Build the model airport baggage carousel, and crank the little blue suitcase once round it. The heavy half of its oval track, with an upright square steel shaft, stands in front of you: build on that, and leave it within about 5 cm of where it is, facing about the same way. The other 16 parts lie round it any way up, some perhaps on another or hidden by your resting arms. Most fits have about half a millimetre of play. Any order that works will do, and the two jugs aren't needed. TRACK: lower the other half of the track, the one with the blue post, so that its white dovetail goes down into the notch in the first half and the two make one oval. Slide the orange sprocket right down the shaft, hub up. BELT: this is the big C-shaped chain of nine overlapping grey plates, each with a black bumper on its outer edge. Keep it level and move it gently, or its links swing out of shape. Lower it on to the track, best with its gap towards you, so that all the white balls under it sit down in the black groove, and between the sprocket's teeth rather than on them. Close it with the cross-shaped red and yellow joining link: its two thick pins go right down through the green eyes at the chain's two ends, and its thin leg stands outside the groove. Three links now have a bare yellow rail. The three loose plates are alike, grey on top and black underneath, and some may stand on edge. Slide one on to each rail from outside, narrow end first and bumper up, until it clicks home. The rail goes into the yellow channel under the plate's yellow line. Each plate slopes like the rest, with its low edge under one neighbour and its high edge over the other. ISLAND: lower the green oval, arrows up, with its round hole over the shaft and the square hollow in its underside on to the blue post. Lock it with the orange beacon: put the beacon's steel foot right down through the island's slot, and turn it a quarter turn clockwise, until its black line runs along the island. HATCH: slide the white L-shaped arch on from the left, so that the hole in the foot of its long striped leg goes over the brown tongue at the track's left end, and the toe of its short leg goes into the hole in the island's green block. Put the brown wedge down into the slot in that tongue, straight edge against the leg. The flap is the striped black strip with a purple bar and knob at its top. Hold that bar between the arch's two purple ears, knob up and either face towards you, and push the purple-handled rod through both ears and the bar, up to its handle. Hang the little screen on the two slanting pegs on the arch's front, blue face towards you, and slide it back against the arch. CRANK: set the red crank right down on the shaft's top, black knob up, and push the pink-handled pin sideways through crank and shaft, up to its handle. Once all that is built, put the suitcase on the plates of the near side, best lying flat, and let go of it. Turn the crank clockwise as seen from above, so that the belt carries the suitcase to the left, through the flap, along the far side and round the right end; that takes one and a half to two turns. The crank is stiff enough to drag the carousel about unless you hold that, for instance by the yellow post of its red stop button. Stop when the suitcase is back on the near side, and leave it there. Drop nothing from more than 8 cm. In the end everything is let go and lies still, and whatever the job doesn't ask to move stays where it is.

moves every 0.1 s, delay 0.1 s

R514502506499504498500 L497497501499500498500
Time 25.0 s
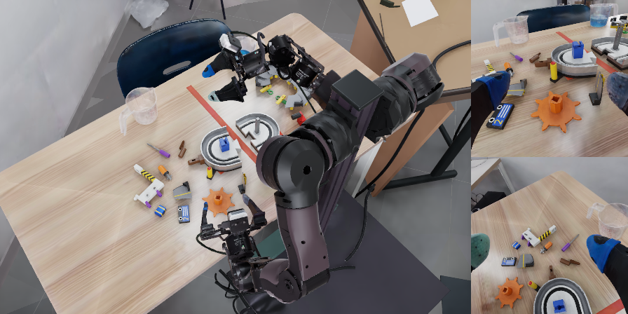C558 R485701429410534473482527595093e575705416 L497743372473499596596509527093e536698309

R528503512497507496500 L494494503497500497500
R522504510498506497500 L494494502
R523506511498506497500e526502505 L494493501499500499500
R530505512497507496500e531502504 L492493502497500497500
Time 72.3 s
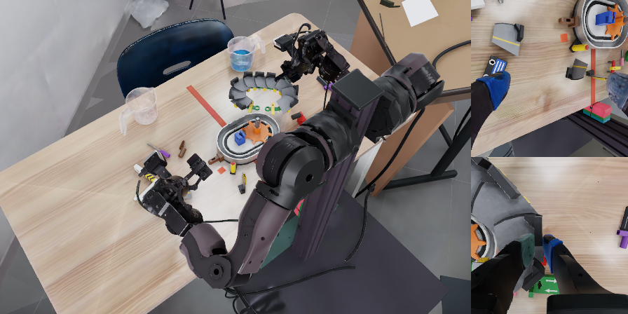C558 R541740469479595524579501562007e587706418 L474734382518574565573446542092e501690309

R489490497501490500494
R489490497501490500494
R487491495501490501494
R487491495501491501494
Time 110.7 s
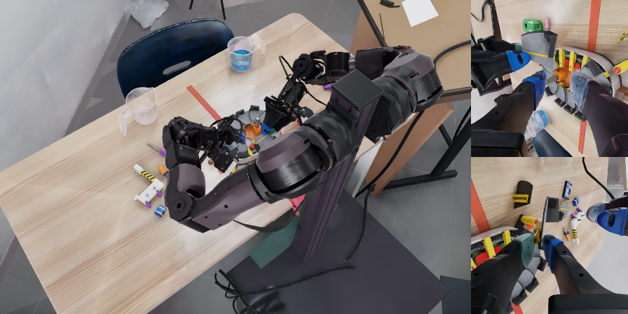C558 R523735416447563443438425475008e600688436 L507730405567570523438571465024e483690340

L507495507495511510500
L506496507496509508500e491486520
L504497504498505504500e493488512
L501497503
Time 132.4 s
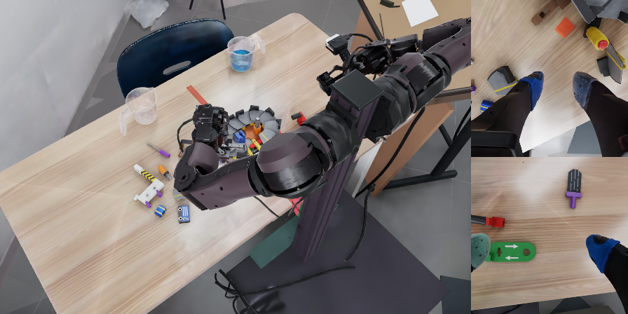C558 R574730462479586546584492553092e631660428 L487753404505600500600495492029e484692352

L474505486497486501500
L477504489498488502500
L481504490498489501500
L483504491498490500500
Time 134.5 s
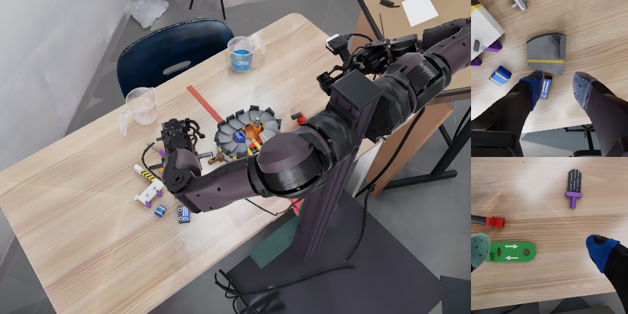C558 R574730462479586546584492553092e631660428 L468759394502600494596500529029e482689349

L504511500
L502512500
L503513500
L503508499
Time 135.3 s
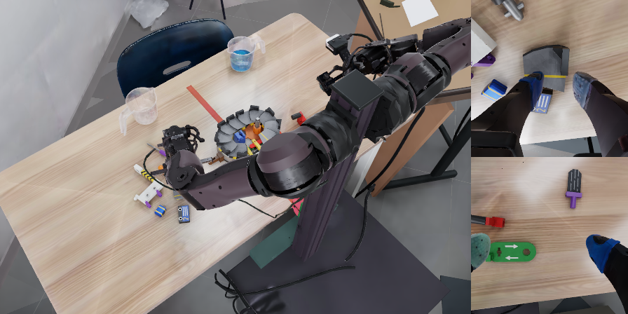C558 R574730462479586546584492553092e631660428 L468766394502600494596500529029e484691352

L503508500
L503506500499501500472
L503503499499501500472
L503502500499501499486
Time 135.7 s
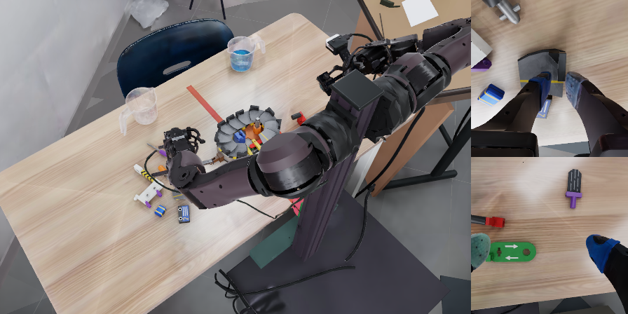C558 R574730462479586546584492553092e631660428 L468767394502600494596500528006e484692353

L502502500499500499495
L502502500500500500495
L502502500500501500495
L502502499
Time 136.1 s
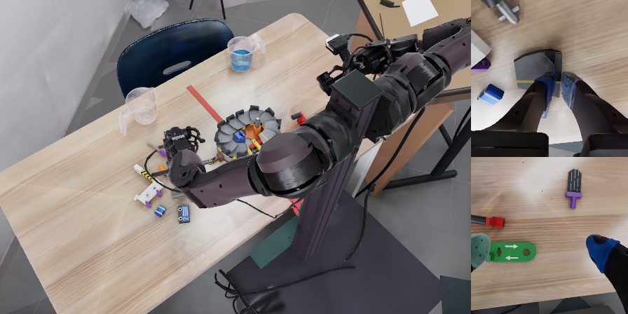C558 R574730462479586546584492553092e631660428 L468767394502600493596500528006e484692353

L502502499
L502502499
L502501499
L502501499
L501502499
L501502499
L502501499
L502501499
L501502499
L501502499
L502501500
L502501500
L503489500
L505476500
L513469504503508499495
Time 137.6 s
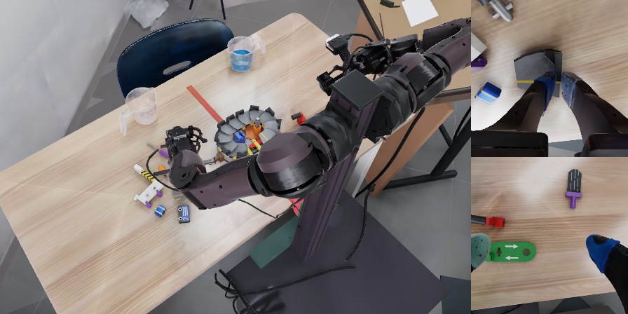C558 R574730462479586546584492553092e631660428 L471764394503600492596499527006e483691351

L519468507506514499495
L526473509507517498495
L528479508507517498495
L529483506506518498495
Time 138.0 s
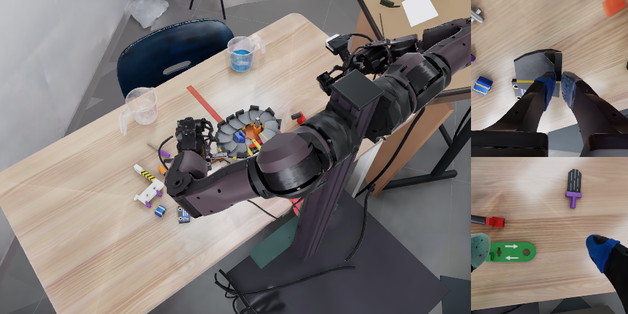C558 R574730462479586546584492553092e631660428 L482754398506600501600494505006e481688346

L531486505506518498495
L530488505506518499495
L530490506506518499495
L531492507506518498495
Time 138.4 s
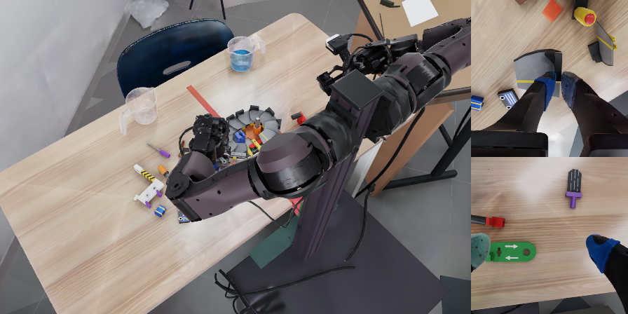C558 R574730462479586546584492553092e631660428 L495750400510599507597492479006e481688344

L531493507506518498495
L533495508506519498495e507510503
L534496508507519498495e509513504
L533498508506517497495
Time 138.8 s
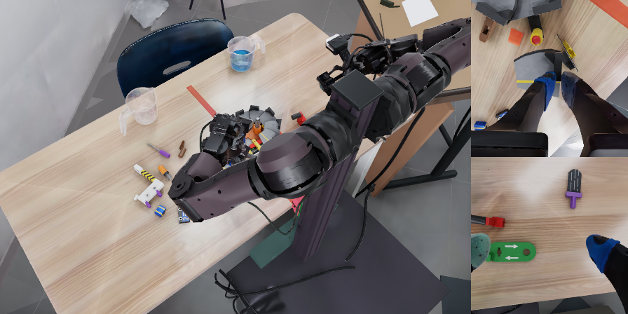C558 R574730462479586546584492553092e631660428 L507749402515598512588492454006e483691345

L530499507506516498495
L527501507506515498495
L526502506505514498495
L526503507505514499495e514515505
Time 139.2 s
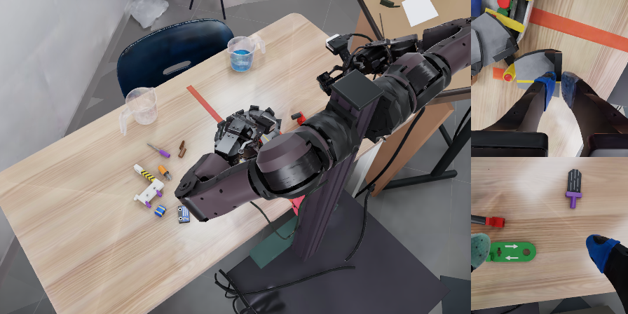C558 R574730462479586546584492553092e631660428 L519750404522596516577493436006e486695347

L528504507505516499495e517518505
L527507507505513498495
L520508506504511498495
L515508504503509499495
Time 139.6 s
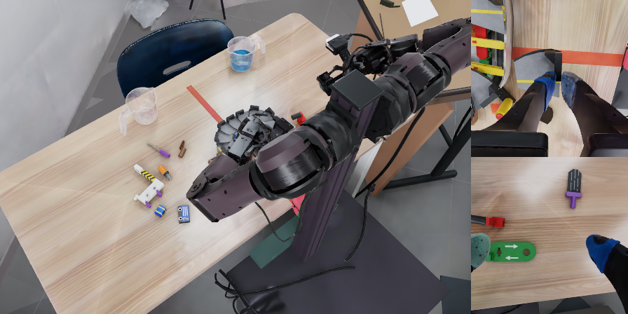C558 R574730462479586546584492553092e631660428 L530753407528594518562496421006e491700349

L511506504502507500495e510508502
L504504506501504501495e509507503
L499502509501501500495
L495502510
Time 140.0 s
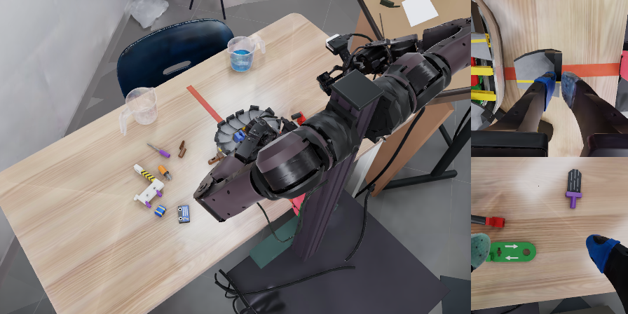C558 R574730462479586546584492553092e631660428 L533755408531594517556497417006e494702351

L495501511502501501495
L495500512
L495500511502501501495
L495499509
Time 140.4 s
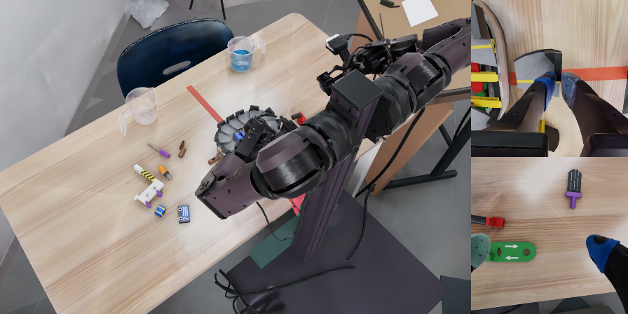C558 R574730462479586546584492553092e631660428 L533757410532593517554497416006e494702353

L495498506
L496498505
L496498504
L496497504
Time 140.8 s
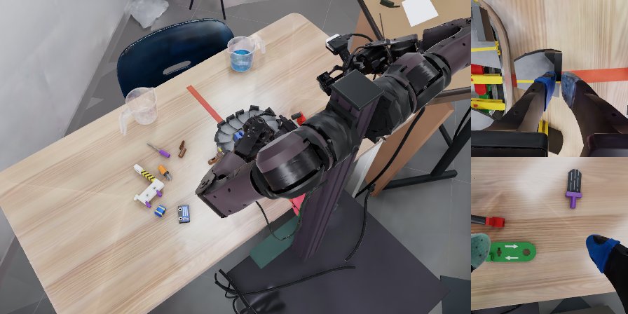C558 R574730462479586546584492553092e631660428 L532757411532593518554497416006e494702353

L496497504
L497498503
L498499502
hold
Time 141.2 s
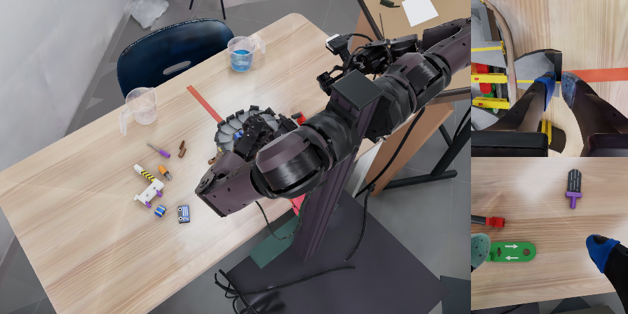C558 R574730462479586546584492553092e631660428 L532756412531593518554498416006e494702354

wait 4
L500499501499500500495
L499499503498500500495
L499498504498500499495
L499498504498500499495
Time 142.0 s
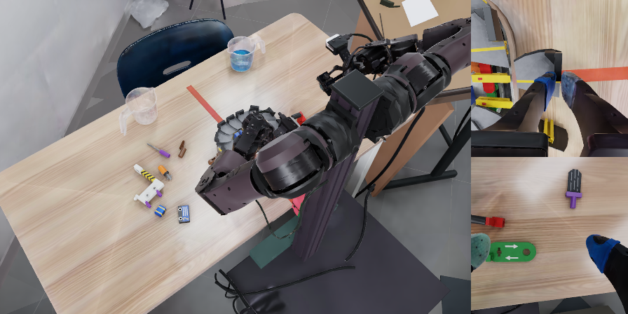C558 R574730462479586546584492553092e631660428 L531756413531594517554497416006e494702355

L499499503
L499499503
L499500502
hold
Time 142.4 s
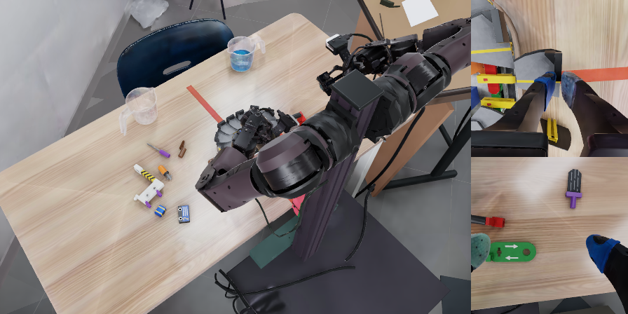C558 R574730462479586546584492553092e631660428 L531756414531594516554496416006e494701356

hold
hold
hold
L500500500
L499500501
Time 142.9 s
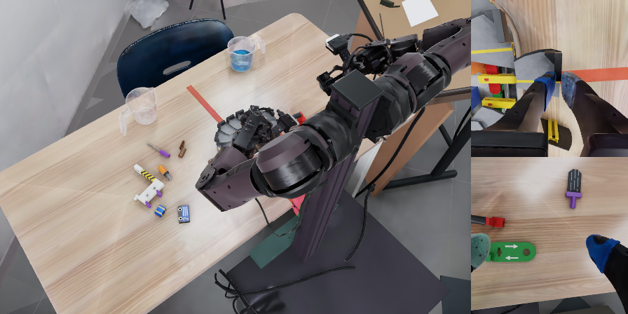C558 R574730462479586546584492553092e631660428 L531756414531594516554496416006e494701357

L499500502
L499500503
L499500502
L499500502
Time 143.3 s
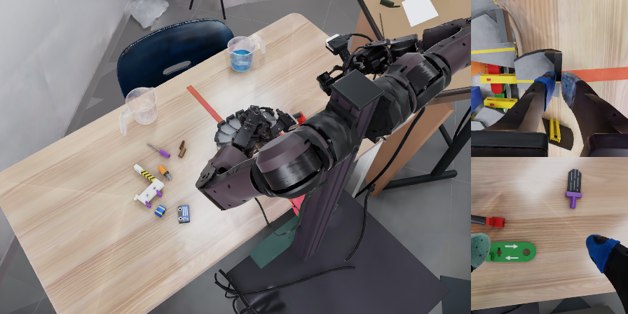C558 R574730462479586546584492553092e631660428 L530756415531594515554496416006e494701357

L499500502
L499499502
L499499502
L499500502
